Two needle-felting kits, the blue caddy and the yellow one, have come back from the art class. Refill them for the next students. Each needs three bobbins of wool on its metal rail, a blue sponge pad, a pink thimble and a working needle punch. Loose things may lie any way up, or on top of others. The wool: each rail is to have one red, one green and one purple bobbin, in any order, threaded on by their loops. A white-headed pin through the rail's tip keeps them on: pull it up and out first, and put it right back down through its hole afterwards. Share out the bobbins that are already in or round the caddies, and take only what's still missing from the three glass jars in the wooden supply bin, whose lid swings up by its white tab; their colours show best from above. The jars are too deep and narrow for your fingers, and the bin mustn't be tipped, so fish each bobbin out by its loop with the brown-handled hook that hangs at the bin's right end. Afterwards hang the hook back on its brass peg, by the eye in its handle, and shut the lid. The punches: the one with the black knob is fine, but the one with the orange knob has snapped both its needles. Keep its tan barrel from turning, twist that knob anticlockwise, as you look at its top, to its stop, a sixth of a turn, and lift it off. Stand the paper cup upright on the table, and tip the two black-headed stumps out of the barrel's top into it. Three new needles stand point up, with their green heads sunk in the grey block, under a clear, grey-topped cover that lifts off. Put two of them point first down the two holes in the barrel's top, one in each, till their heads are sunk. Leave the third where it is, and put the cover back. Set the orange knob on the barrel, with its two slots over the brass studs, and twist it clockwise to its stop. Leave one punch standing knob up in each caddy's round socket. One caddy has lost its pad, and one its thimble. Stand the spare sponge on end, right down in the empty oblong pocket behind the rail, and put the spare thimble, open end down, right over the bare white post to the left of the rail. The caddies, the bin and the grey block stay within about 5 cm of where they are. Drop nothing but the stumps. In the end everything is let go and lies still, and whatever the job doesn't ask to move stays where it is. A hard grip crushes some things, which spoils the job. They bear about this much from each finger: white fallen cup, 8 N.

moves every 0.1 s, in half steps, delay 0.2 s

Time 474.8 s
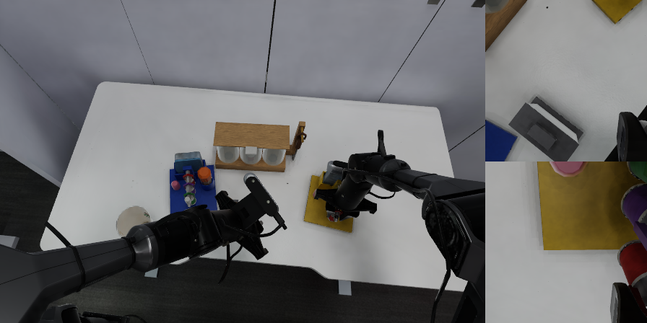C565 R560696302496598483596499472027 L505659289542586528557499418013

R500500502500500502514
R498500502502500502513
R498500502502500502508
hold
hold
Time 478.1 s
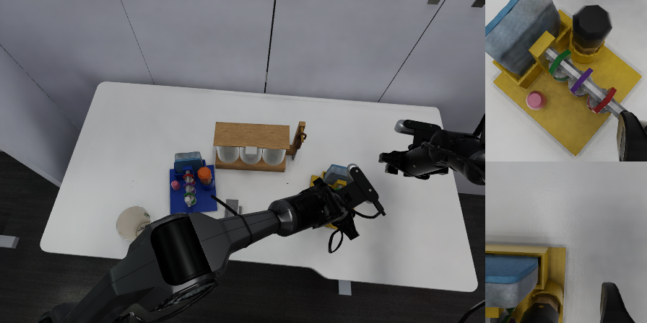C565 R597675326506597524597500477039 L558675300546586523546499411013

R512484519510498499500 L513512491
R505486516508500499500 L511516491
R503488514506500499500 L509520491
R501488514 L509520491
R501488512 L511518493
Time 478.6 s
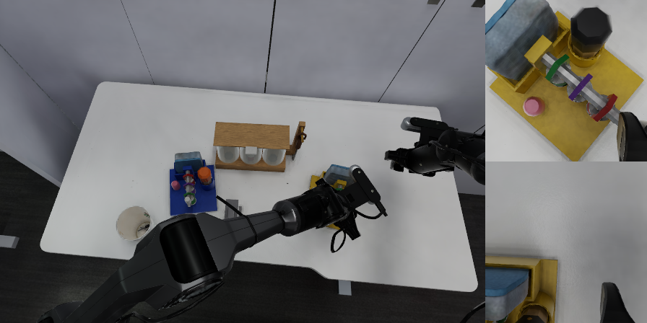C565 R600675328506596527598500478039 L559678301545586522545500411013

R501488512 L511512493
R501488512 L511508493
R501488512 L509506493
R501488512 L509504493
R501488512 L509504493
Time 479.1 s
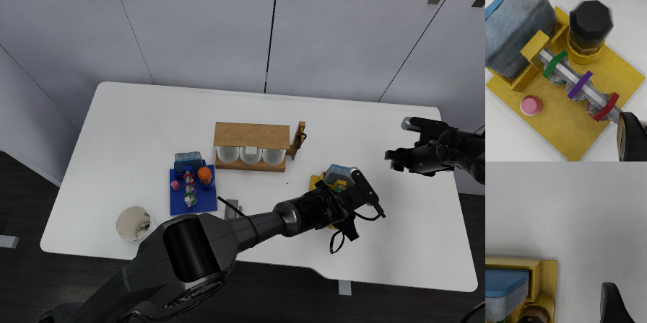C565 R600674328506596527598500478039 L559680300545586522545500411013

R501488512 L509506493
R501490510 L509504493
R501492506 L509506493
R500496504 L509504493
R500496504 L509504493
L509506493
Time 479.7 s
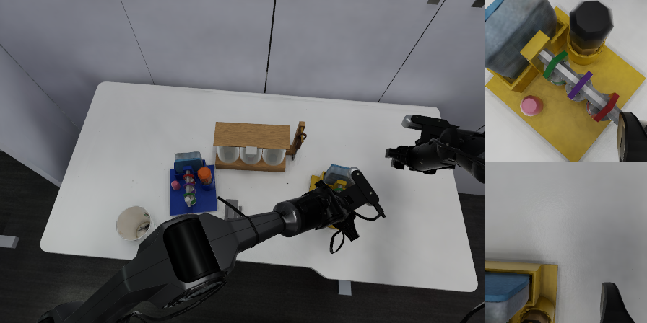C565 R600673329506596529598500478039 L559680300545586522545500411013

L509506493
L509504493
L509504493
L509504493
L509504493
L509504493
L509504493
L508502495
L506500497
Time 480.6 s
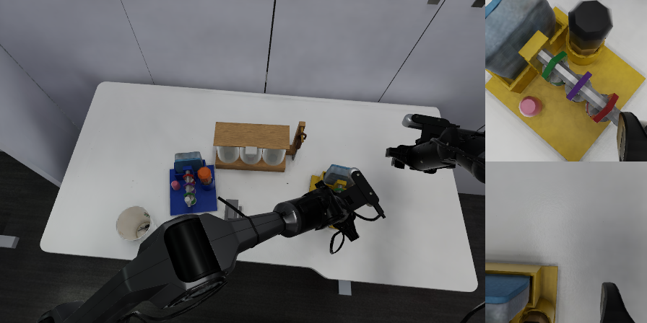C565 R600673329506595529598500478039 L559680300545586522545499411013

L504498500
L504496500
L504496500
L504496500
L504496500
L504496500
L504496500
L504496500
L502498500
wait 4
L500502500
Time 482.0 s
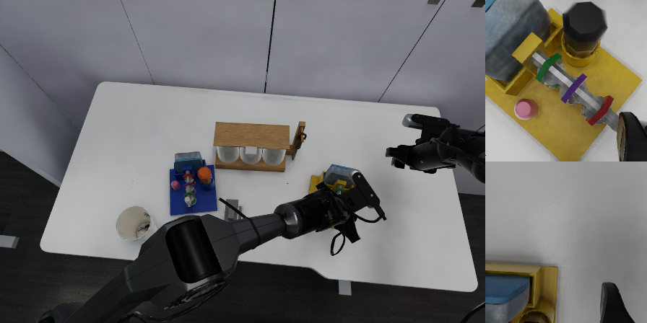C565 R600673330506595529598500478039 L560681300546586522544499410013

L500504500498500502500
L498508500
L496510500
L494512499
L494514501
L494512501
L494510501
L494508501
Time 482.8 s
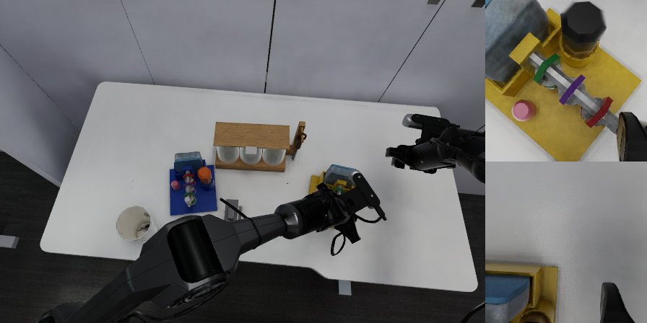C565 R600673330506595529598500478039 L560681299546586521544499410013

L494508501
L494508501
L494508501
L494508501
L494508501
L494506501
L496504502
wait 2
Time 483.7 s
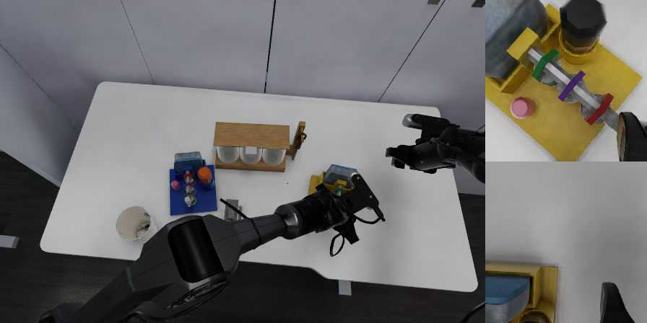C565 R600673330506595529598500478039 L560682299546586521544499410013

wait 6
L498500502
L496500504
L496500502
hold
hold
hold
hold
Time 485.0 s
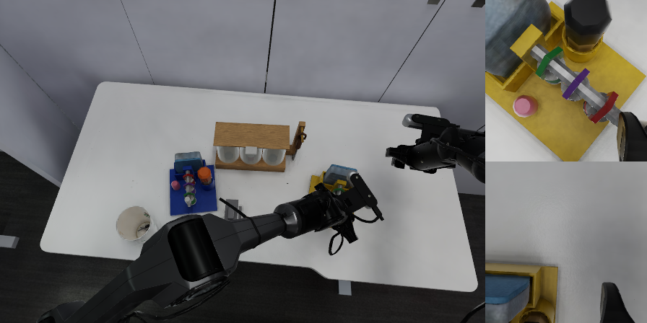C565 R600673330506595529598500478039 L559683300545587521544499410013

hold
hold
hold
L500496500
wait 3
L500500500
L502506500
L502510500
L502516500
L502520500
L502526500
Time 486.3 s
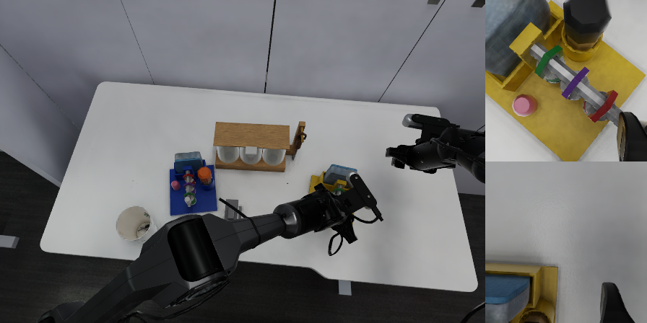C565 R600673330506595529598500478039 L559683300545586521544499410013

L500528500
L500528500
L500530500
L500526500
L500520500
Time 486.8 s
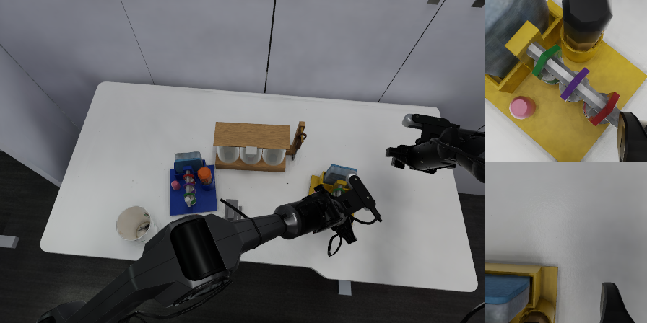C565 R600673330506595529598500478039 L560685300546586521544499410013

L500516500
L498512500
L498512500
L498514500
L500512500
L500512500
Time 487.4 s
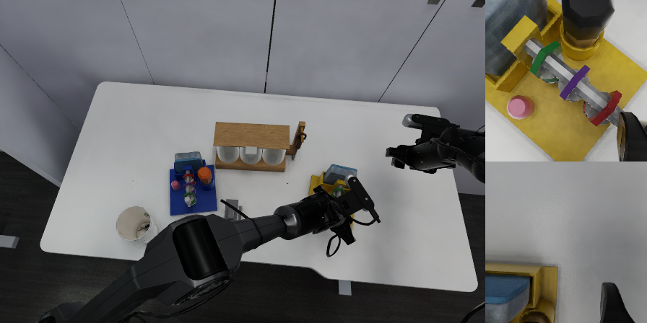C565 R600673330506595529598500478039 L560687299546586521544499410013

L500512500
L500512500
L500512500
L500510500
L500506500
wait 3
L500500500500500502522
L500500500500500502522
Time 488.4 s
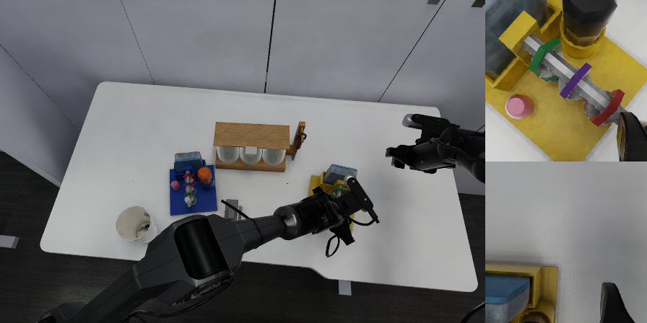C565 R600673330506595529598500478039 L559688300546586521544499410013

L500500500500500502514
hold
hold
L498498496
L498498496
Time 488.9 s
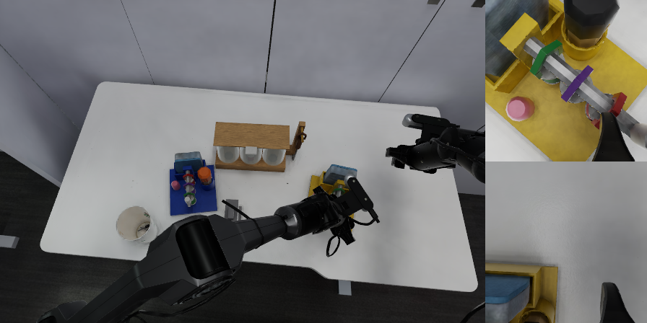C565 R600673330506595529598500478039 L560688300546586521544499410034

L498498498
L498498498
L491474493
L483448487
L474428484
L474416482
L456414478
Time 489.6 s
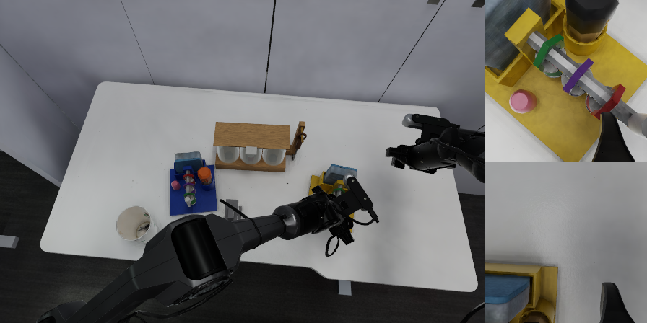C565 R600673330506595529598500478039 L558685299545587521545499411034

L437414474
L423414471
L417414471
L442440481
L467468493
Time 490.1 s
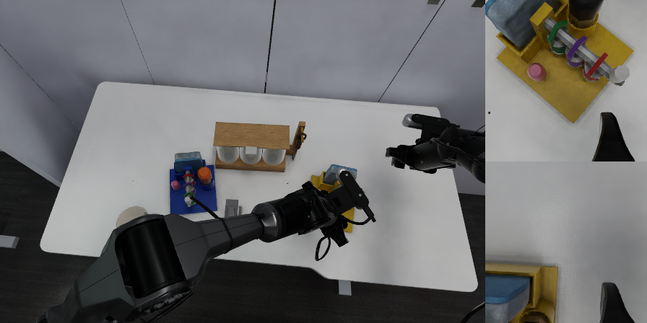C565 R600673330506595529598500478039 L548668295545587521545499411034

L486490499
L490498499
L492496499
L492496499
L492496499
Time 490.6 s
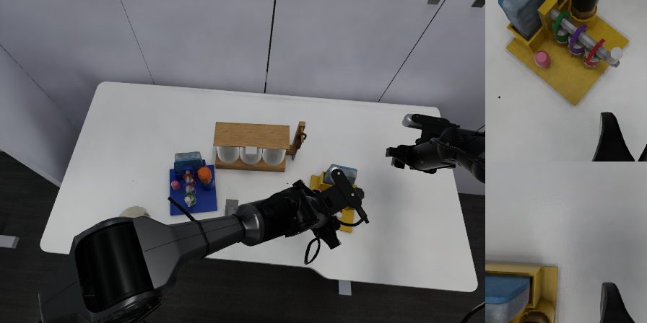C565 R600673330506595529598500478039 L543663294545586522544499410034

L492496499
L492496499
L492496501
L494496501
L496496500
L496498498
L496498498
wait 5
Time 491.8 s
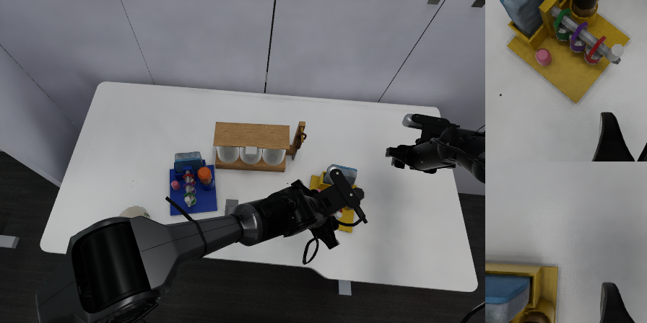C565 R600673330506595529598500478039 L542662294545587522544499410034

hold
hold
hold
hold
hold
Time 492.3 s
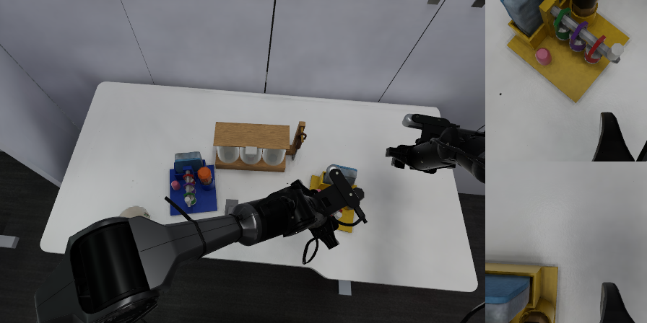C565 R600673330506595529598500478039 L542662294545587521544499410034

hold
hold
hold
hold
hold
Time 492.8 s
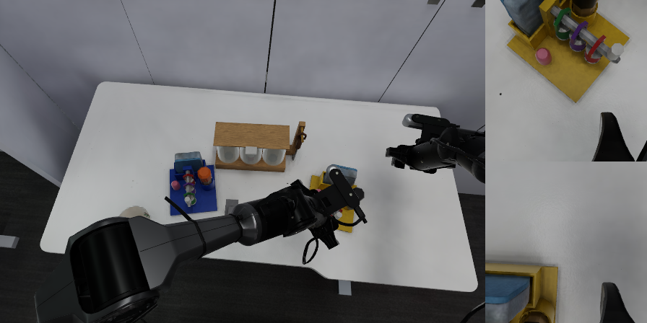C565 R600673330506595529598500478039 L542662294545587521544499410034

hold
hold
hold
hold
hold
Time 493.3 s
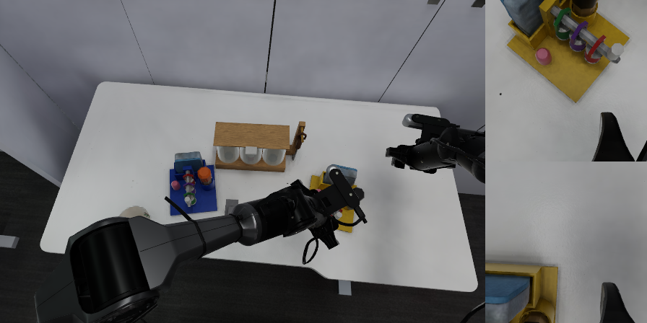C565 R600673330506595529598500478039 L542662294545587521544499410034

done
